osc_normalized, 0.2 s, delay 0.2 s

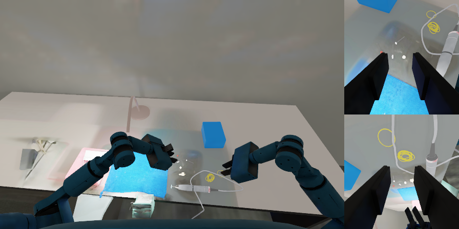R 415 -231 105, 19 43 -88, -92 39 -1, 29. L 471 0 114, 25 -59 -77, -92 -39 0, 30. Base. Camera 61 -1 770, 73 0 -69, 0 -100 -1

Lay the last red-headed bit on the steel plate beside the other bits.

done
